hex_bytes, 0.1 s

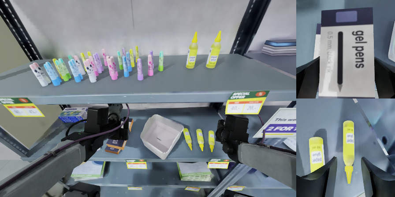R 373 487 356, 50 49 71, 85 -16 -50, 39. L -151 448 376, 22 54 81, 97 -5 -24, 77. Camera 557, -2 57 82, 100 3 0

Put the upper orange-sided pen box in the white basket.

8008008008008008009048308A87E079F84683F424
